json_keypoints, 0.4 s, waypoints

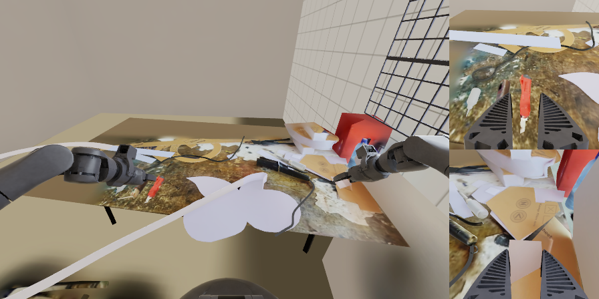R 543 -532 52, 61 -4 -79, -6 -100 0, 65. L 480 353 105, 71 -4 -71, -5 -100 0, 56. Base. Camera -119 26 599, 86 0 -50, 0 -100 1
{"right": {"points": [469.2, -527.4, 147.2, 545.0, -489.4, 52.4, 540.0, -574.0, 52.3]}, "left": {"points": [395.8, 357.5, 189.8, 478.5, 314.9, 104.8, 482.3, 391.2, 104.7]}, "base": [0.0, 0.0, 0.000]}

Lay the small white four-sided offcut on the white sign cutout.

{"right": {"points": [469.2, -526.9, 153.2, 543.9, -509.9, 58.3, 541.1, -553.5, 58.4]}, "left": {"points": [394.6, 358.0, 188.5, 477.5, 314.7, 103.8, 481.4, 392.7, 103.7]}, "base": [-0.1, 0.1, 0.000]}
